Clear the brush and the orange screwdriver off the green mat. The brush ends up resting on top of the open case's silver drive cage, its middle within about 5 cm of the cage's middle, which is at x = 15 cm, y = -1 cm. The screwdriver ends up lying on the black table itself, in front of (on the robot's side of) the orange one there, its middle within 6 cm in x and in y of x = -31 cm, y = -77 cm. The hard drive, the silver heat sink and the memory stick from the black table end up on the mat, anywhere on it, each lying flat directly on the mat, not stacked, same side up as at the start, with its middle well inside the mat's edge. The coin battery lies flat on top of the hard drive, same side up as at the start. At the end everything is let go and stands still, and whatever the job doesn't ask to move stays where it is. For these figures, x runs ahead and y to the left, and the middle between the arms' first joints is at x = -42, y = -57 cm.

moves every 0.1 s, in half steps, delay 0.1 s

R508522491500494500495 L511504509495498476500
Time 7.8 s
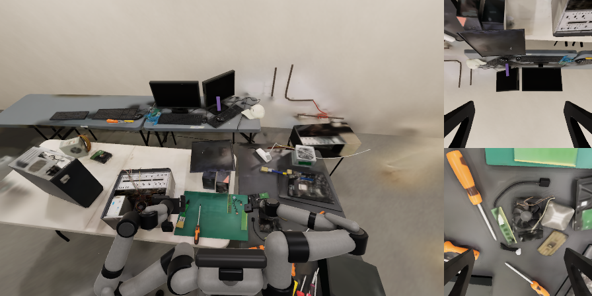C547 R552756358502600501505499600090e603669303 L441691355501564577400499502089e402706266

R514544482499488502494 L522508520491496450500
R524566469497486501488 L527508529488494430500
R532574470498486499492 L521500533489490424500
R531576468497484501487e499502491 L512494544488486415500
R530574469499484502492e498504495 L507490551489484408500
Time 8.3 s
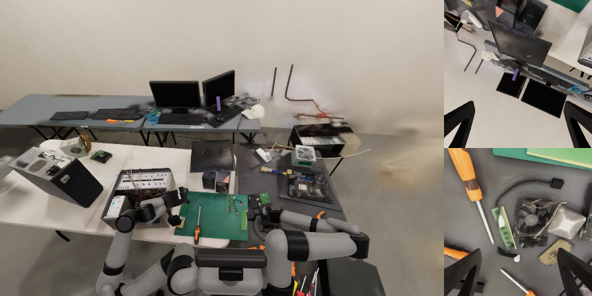C547 R556769353501600500493500600073e604671300 L447692362529563572412547494089e403710265

R528568475500484500487 L487492562488478404494e513538495
R523564482504482502492 L474494567489474402494e514538497
R524574469499484502487 L454502574489466402493
R523576462497484503492 L439510576488462404500
R517566475497486501492 L426550577481456405500
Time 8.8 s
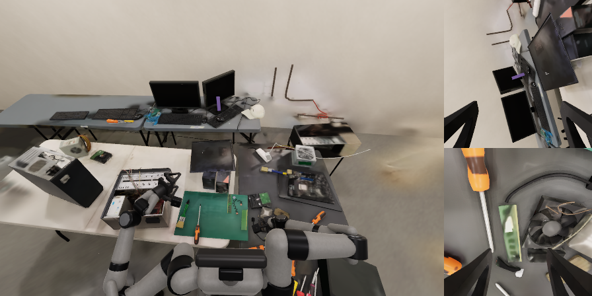C547 R564786347501600501479499598051e604674300 L442693380554534577480594473081e405717264

R509562480499488502500 L419570574480450409500
R497556488498492504500 L429606561474448417495e519538495
R496554490 L439628552472448423495e520538504
R491544496 L466644534469448430494
R488536503 L484652522465450440500
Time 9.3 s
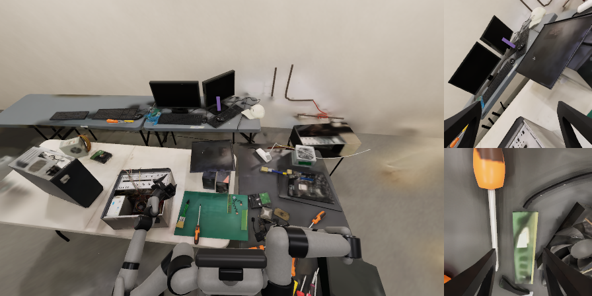C547 R567800342501600498473502596046e604681301 L425721396533520592563568462075e409724263

R491520507 L519662501459458448500
R491508505 L535664489456460455500
R493500506 L554646475456466464500
R495500507 L562636467459472469500
R494500504 L557614463462480477494
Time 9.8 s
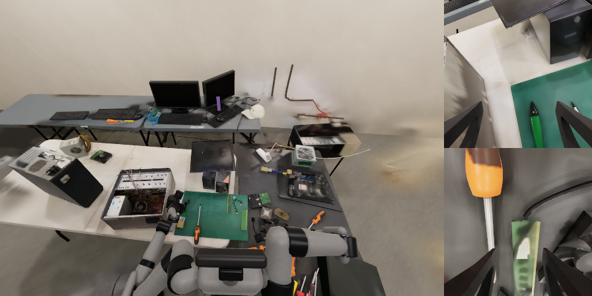C547 R567804342501600498473502596046e603685303 L433765392514549586594522472073e413731267

R494500504 L548602457462484482494
R496500505 L528578460468486489500
R497500503 L519562465474490489500
L506542474482494492500e530522495
L501528483486496496500e528520495
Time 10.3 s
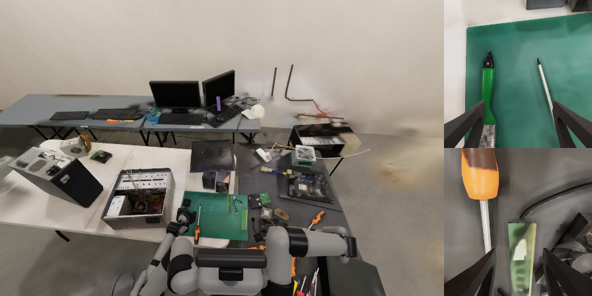C547 R566804343500600499473501596046e603685303 L443788381513571569598502479067e419737268

L502512494
hold
hold
hold
R502504501
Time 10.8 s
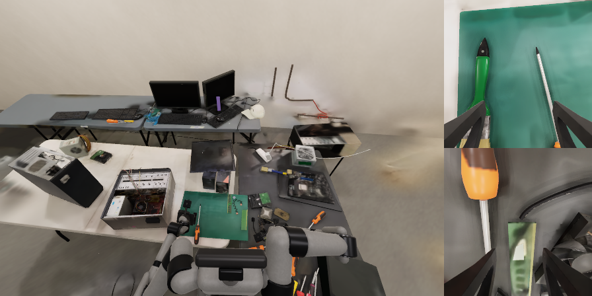C547 R566804343500600499473501596046e603685303 L444790379514574566598500480067e421739268

R503508503
R501508503
R501508503
R500508504
R502506505
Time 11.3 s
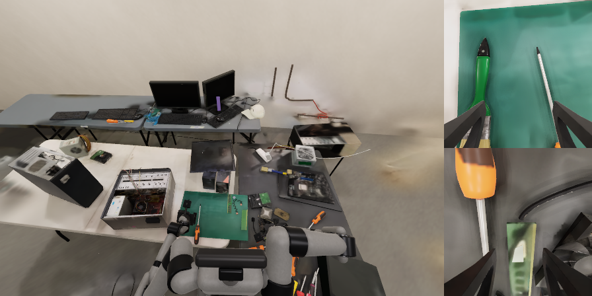C547 R567805343500600499473501596046e603686303 L443790379513574566598500480067e422739268

R499508502
R498510499
R498512499
R497510501
R497510501
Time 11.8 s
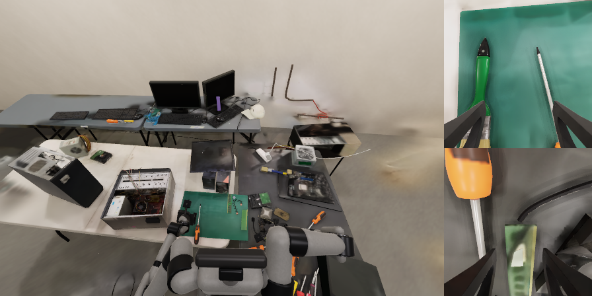C547 R567807344500600499473501596046e603688304 L443790379513574566598500480067e422739268

R498512499
R498512499
R497510501
R497510501
R497512501
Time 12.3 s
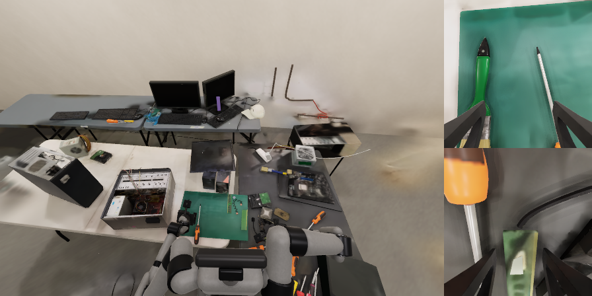C547 R567810344500600499473501596045e602690304 L443790379513574566598500480067e422739268

R500500500
hold
R501498498
R501496498
R501494498
R501494498
R502496496
R501496498
R501496498
R501496498500500500495 L485510509500494500495
R500498500500500500495 L473520519500486500495
R500500500500500500490 L459524530502480501490
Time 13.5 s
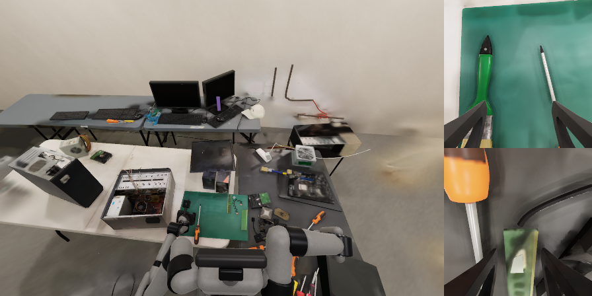C547 R567809344500600499473501596042e602689304 L441792380512574566599500483063e423740269

R500502500500500500490 L456522538504480500490
R500502500500500500490 L451522540504478502490e544528525
R499502497500500500490 L454522537504478502490e552532526
R500502500500500500490 L478522526503486497490
R500502500500500500490 L487522516503492499492
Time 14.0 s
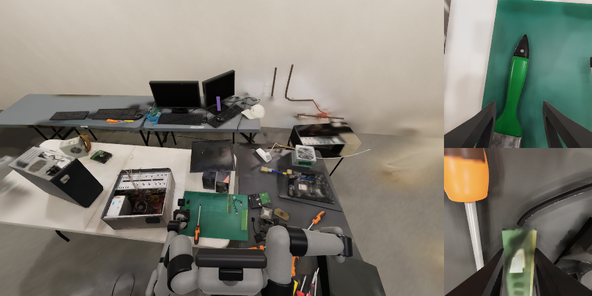C547 R567809344500600499473501596029e602689304 L431800387500574567600500500044e431746274

R499502497500500500495 L495516513
R500500500500500500495 L501516509
R500500500500500500495 L501514507e523510501
R500500500500500500505 L502514505e526512500
L505506504
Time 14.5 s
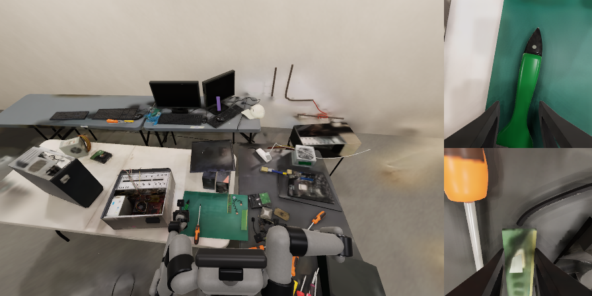C547 R567809344500600500473500596029e602689304 L430805388499574567600500502039e434747275

hold
L499498502502500501495
L497498501502500501495
L499498502502500501490
L500498500500500500490
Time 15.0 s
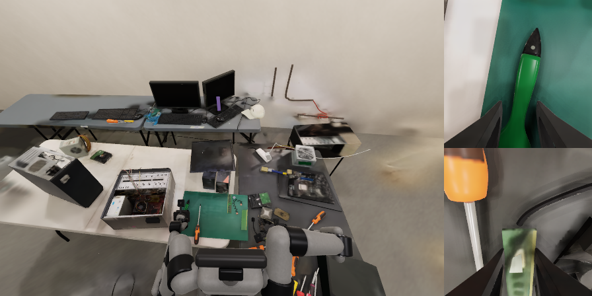C547 R567809344500600500473500596029e602689304 L430806389499573568600500502032e436748276

L500500500500500500490
L500500500500500500490
L500500500500500500490
L501500498500500500490
L501502498500500500492
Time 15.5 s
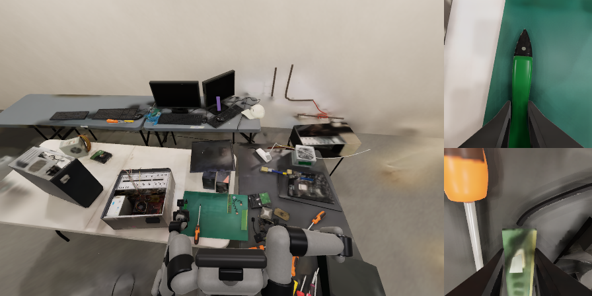C547 R567809344500600500473500596029e602689304 L429805389498573568600500503016e436748276

L501502498500500500492
L501502498500500500495
L501502498500500500495
R500484500 L501478498500500500505
R500468500 L501452498
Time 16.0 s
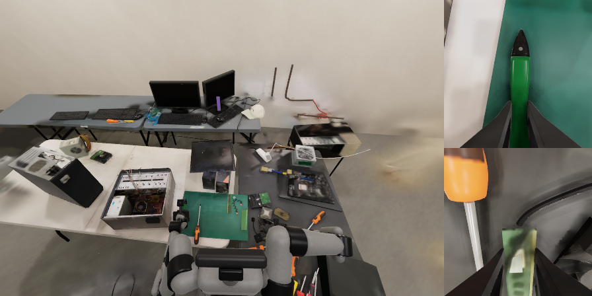C547 R567809344500600500473500596029e602689304 L429805389498573568600500502015e436748275

R500452500 L501444503
R505450498 L492448508
R506460496 L494470504e512506503
R506472496 L493484506e514506504
R505486493 L496494505
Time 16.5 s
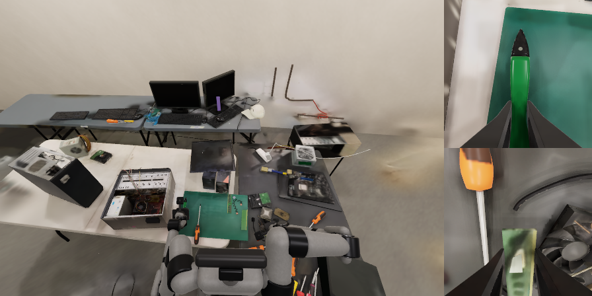C547 R566800345499600501472499596029e604682302 L430797388499573568600500502015e436748274

R501494492 L499496502
R502498494 L499496502
R500500494 L499496502
R500500494 L498494504
R500500494 L498494504
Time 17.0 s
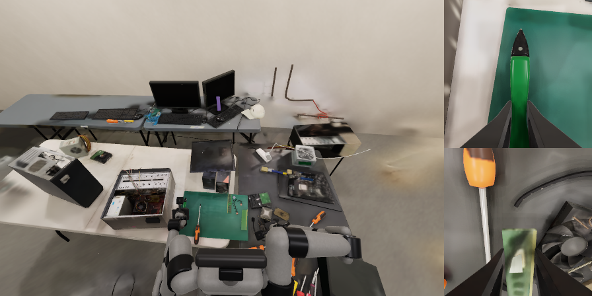C547 R567798345500600501472499596029e604681301 L430797388499573568600500502015e437748274

R502500496 L498496504
hold
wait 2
R476498505 L504476506500504500500
R452498510500504500500 L511452511500508500500
R406500521499504502500 L521414522503512499500
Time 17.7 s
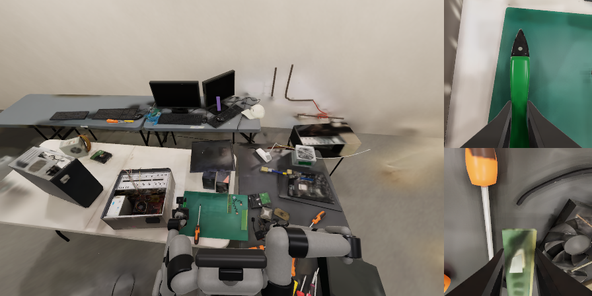C547 R566798344501600500474501597029e603682303 L430794388499574567600500501015e436748275

R376500526500504504500 L528394525501516498500
R359500531500504504500 L531380528503520499500
R356500528500504504500 L531374530502520501500
R355498534500504504500 L509382536502510501500
R357498535500504504500 L489384547
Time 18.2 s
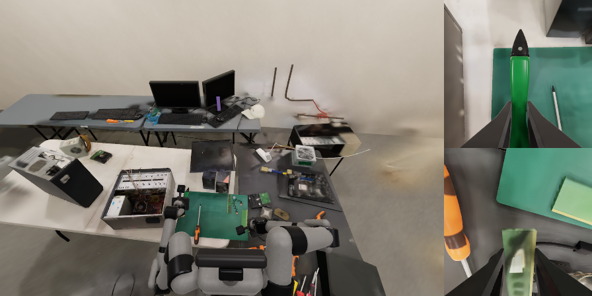C547 R538798350501600499480501598029e594696315 L436768394508574566599500488015e431745285

R361500537501506503500 L440424555503484499500
R360500534503506503500 L410462560503472499500
R358498533503506503500 L387498552498462499500e504484556
R360498534501506503500 L381500550500460500500
R371500532501506503500 L383492555503460499500
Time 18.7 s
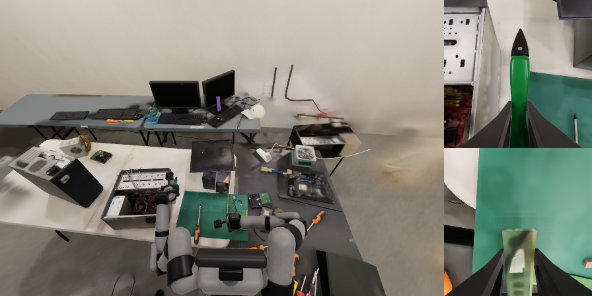C547 R507798358501600499486501599029e574710328 L416756406495574567600500507015e430740302

R383504531503506503500 L384490558504460502500
R428524517 L383490557501460503500
R463542506 L383490555501460503500
R491542501 L385486556504460502500e523440590
R496532505 L388486555504460502500e523424594
